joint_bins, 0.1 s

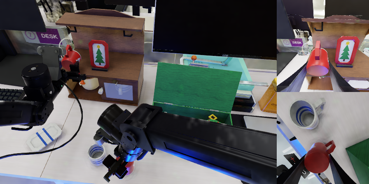R joints 60 112 86 -49 0 0, 214 61 66, 11 21 -97, 86 -51 -1, 54. L joints 0 96 44 47 1 -1, 484 299 192, 100 -2 -10, -1 -100 2, 54. Camera -17 -6 607, 68 8 -72, 12 -99 0

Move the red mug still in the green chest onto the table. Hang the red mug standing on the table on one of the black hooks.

128 128 128 128 128 128 127 130 137 131 142 132 128 125
